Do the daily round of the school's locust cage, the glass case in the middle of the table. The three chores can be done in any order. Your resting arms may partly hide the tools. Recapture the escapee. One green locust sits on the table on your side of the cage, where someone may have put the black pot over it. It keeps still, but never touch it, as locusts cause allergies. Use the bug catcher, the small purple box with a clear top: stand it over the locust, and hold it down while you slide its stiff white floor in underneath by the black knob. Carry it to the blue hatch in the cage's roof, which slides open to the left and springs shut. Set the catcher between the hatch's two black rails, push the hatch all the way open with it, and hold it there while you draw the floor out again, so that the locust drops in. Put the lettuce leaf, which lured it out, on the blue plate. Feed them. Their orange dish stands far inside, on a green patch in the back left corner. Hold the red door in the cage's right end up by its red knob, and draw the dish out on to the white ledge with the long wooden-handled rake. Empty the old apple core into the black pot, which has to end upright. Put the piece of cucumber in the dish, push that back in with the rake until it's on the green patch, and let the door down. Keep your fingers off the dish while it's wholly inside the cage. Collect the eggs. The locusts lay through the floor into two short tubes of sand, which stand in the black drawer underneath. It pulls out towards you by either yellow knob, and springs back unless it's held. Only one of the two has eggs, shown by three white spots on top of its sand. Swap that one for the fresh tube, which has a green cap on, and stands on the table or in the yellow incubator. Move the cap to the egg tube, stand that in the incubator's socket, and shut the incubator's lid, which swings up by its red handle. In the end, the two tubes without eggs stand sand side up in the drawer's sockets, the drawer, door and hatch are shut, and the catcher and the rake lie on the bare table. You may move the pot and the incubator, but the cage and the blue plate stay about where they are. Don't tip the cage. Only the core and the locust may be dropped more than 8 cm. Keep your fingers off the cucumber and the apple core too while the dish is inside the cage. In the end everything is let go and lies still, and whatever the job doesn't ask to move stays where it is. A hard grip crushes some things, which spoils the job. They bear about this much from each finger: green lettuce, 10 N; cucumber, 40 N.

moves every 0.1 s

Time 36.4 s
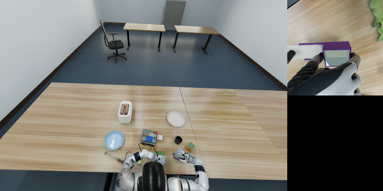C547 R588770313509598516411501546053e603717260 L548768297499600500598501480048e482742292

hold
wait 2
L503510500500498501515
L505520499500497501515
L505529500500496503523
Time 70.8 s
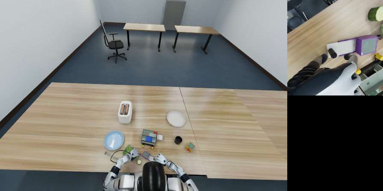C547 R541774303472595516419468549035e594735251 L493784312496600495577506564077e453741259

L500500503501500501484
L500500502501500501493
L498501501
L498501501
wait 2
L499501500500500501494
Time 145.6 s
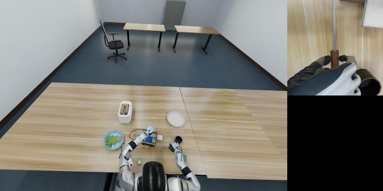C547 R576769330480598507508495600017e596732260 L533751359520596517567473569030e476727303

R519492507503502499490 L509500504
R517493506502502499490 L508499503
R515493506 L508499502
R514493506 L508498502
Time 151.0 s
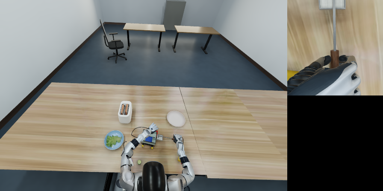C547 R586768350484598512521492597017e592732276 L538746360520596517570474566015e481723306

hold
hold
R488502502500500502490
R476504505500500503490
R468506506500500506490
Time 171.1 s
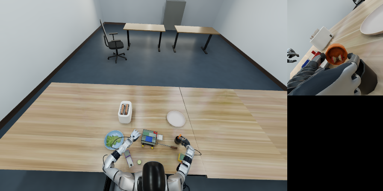C547 R600761351429504570551571548046e584737280 L498749345516596521557473578030e449726283

R500495500513504513490
R499496499512503513490
R498497499512502513490
R498497499508501508490
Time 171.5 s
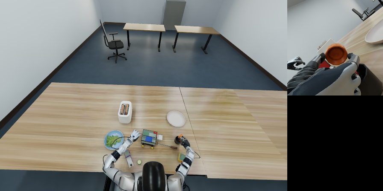C547 R601759350433484573544571556046e583739279 L498749345516596521557473578030e449726283

R498499499504500504490
R496501500
R495501500
R495501500
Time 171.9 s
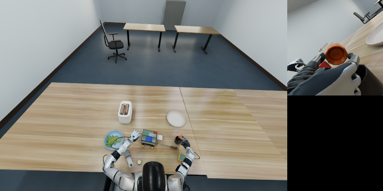C547 R601759350434482573543570557046e583740279 L498749345516596521557473578030e449726283

R495500501
R496500501
R497501500
hold
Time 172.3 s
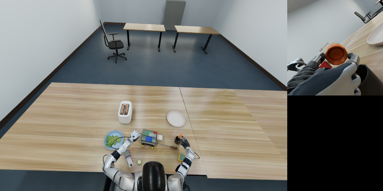C547 R600759350433481572542570557046e583740279 L498749345516596521557473578030e449726283

hold
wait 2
R498499501496497494490
R495498501491495488490
R494498502487493483490
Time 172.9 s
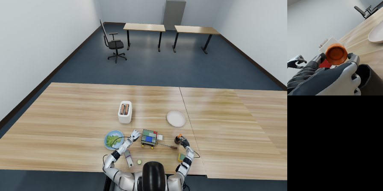C547 R599759351430486570543570556046e583739279 L498749345516596521557473578030e449726283

R495497502486493481490
R494498502486492481490
R493499501486492481490
R493499501487492480490
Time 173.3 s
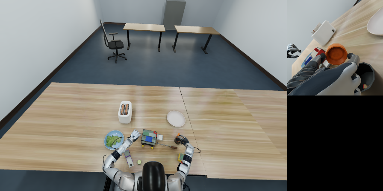C547 R596757352423516561553568550046e585736281 L498749345516596521557473578030e449726283

R493499501488491480490
R491500500490490480490
R490500500491489480490
R487501500493488480490
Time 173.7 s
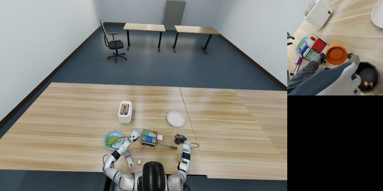C547 R591757352421539547560562550046e586733284 L498749345516596521557473578030e449726283

R487500501494488480490
R485501500496487481490
R485500500497486481490
R485500501497485481490
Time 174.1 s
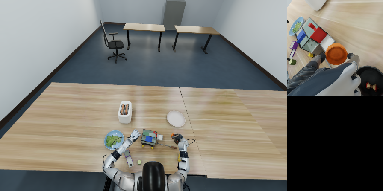C547 R584758351424558529562553558046e586731285 L498749345516596521557473578030e449726283

R486499502498485481490
R485500502498485481490
R485500501499485481490
R485500502500486481490
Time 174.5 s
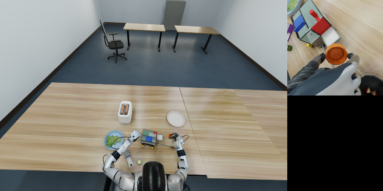C547 R576759351433573512559543568046e585730288 L498749345516596521557473578030e449726283

R486499503501486481490
R485499504502485481490
R484499504502484481490
R484499504503484482490
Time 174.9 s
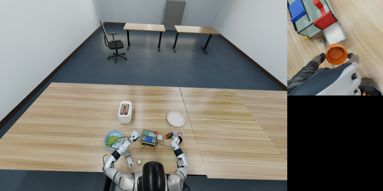C547 R571760351446584501553533578046e584728290 L498749345516596521557473578030e449726283

R485499505505485482490
R485499506506485483490
R485498507508485483490
R486497508509484483490
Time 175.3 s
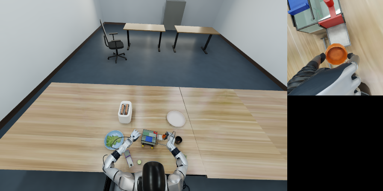C547 R563762351465594493539521590046e582728292 L498749345516596521557473578030e449726283

R487497508510484483490
R487496509511484484490
R486496510511485484490
R486496511512484484490
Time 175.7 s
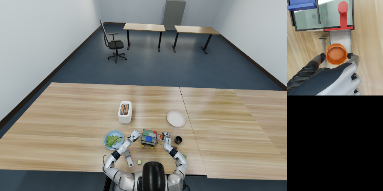C547 R557764352484599495522508597046e581728292 L498749345516596521557473578030e449726283

R486497511512485485490
R492496509509490490490
R496498509507494494490
R500500509506497496490
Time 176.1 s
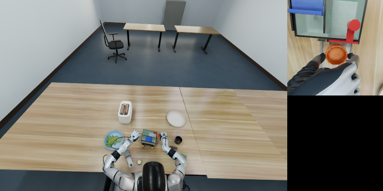C547 R553766353495600500509501600046e580729293 L498749345516596521557473578030e449726283

R500501508506498496490
R501502507505499496490
R502501508505499497490
R502501508505499497490
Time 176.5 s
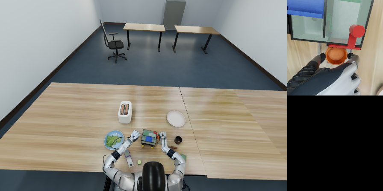C547 R552769353498600501505499600046e578730293 L498749345516596521557473578030e449726283

R502501508505499497490
R502498507505500498490
R503496507504501498490
R503494507504501499490
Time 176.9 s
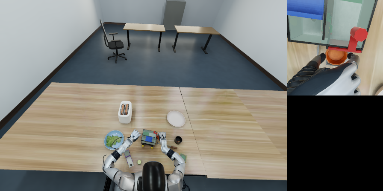C547 R552770354499600503504497600046e578731293 L498749345516596521557473578030e449726283

R503494506503501499490
R503494506503501499490
R503494506503501499490
R503495506503501499490
R502495505
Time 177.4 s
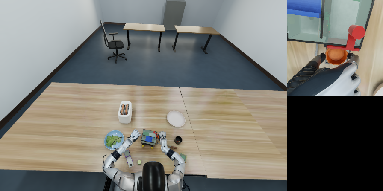C547 R553769354500600504504496600046e578731293 L498749345516596521557473578030e449726283

R500496503
R500498501
R500499501
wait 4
R500502500
R500505500
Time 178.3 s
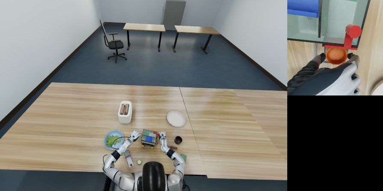C547 R553769355500600506504494600046e578731293 L498749345516596521557473578030e449726283

R500506500
R500508499
R501506499
R501505498
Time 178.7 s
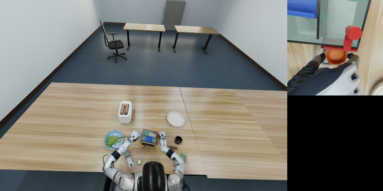C547 R553770356501600507504493600046e577732293 L498749345516596521557473578030e449726283

R501503498499501501520
R501503498499501501520
R500503498499501501513
R500503498
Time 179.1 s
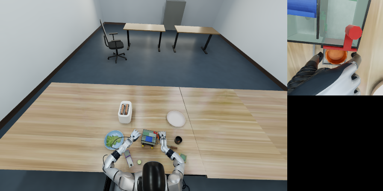C547 R553770356500600506505494600059e577732293 L498749345516596521557473578030e449726283

R500503498
R501502499
hold
R501496500
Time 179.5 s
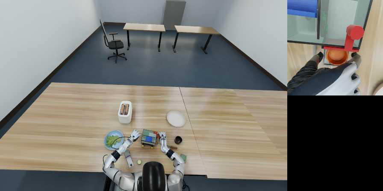C547 R553771355500600506505494600059e577732292 L498749345516596521557473578030e449726283

R502491500
R505480497
R508470496
R507472483502494499500
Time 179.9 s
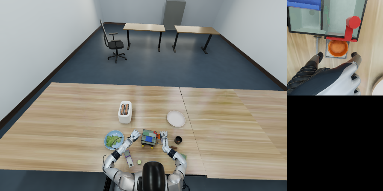C547 R556765353500600505505495600059e581729291 L498749345516596521557473578030e449726283

R503478471504488499500
R501485468504487499500
R496488466505486499500
R495491464505485499500
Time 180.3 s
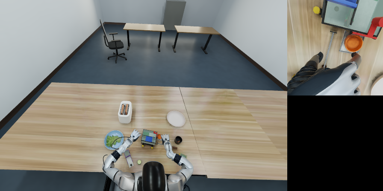C547 R557761342500600507491493599059e591727283 L498749345516596521557473578030e449726283

R496492462506484499500
R491492462506482500500
R488493462507480500500
R490494470506484500500
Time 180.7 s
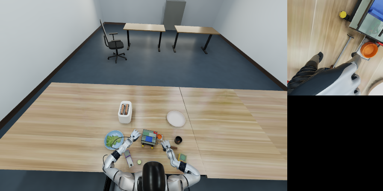C547 R556760328499599512472488595059e597724273 L498749345516596521557473578030e449726283

R483495471505482500500
R478497470505479500500
R472501468504476499500
R468504470503476499500
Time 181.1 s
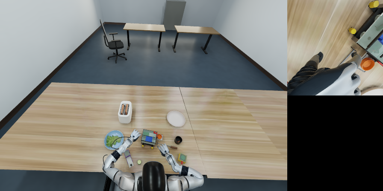C547 R548759319496598518451483585059e600722269 L498749345516596521557473578030e449726283

R463505474503476499500
R461507477502476499500
R473506484501483499500
R475508485501484498500e492513504
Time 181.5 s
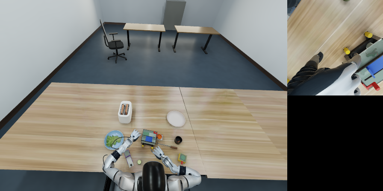C547 R536760313491598520432479570059e597726271 L498749345516596521557473578030e449726283

R472509484501482498500e490516506
R475507487501485498500
R476507487501485497500
R471509484500482498500
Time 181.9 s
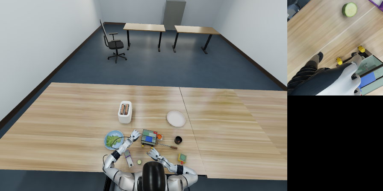C547 R526761310488597520420478556059e594730274 L498749345516596521557473578030e449726283

R476508486500485498500
R476510485500484498500
R471509484501482498500
R475508486500485498500
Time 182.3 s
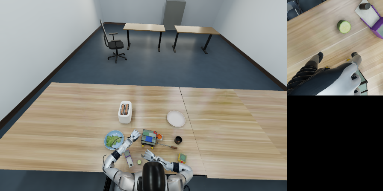C547 R516763306484597520410478538059e589733280 L498749345516596521557473578030e449726283

R477508486500486498500
R478509486500486498500
R475508486500485498500
R486508490500490498500
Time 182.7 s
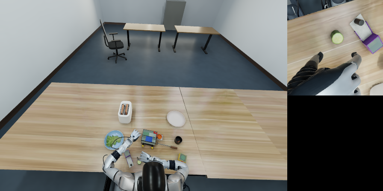C547 R508764303483597518405479523059e583735284 L498749345516596521557473578030e449726283

R492511492499494499491
R494514493499495499491
R493514493500495500500
R494513493500495499500
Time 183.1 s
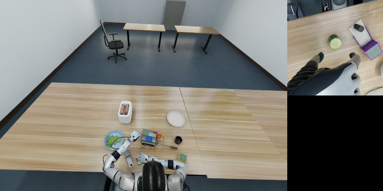C547 R506768302483597518404479518054e581736285 L498749345516596521557473578030e449726283

R494510494500496500500
R495510494499496500500
R495509495499496500500
R495509494499496499500
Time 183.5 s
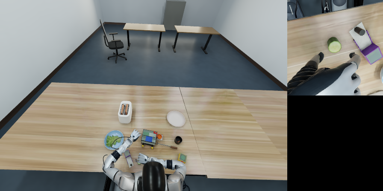C547 R504771301482597517403479515054e579737286 L498749345516596521557473578030e449726283

R495507494499497500500
R497504495
R499502496
R499501495
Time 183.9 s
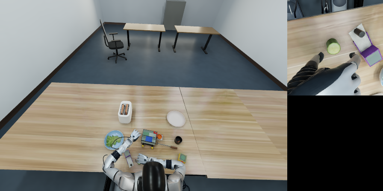C547 R503772301482597517403479514054e579737286 L498749345516596521557473578030e449726283

R499501495
R499501495
R499501496
R499501497
R499500498
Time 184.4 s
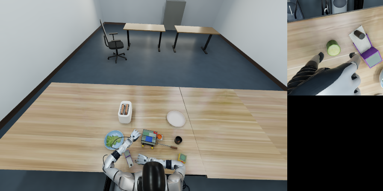C547 R503773300482597516403480513054e578738286 L498749345516596521557473578030e449726283

hold
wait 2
R500507500
R500514500
R501520501
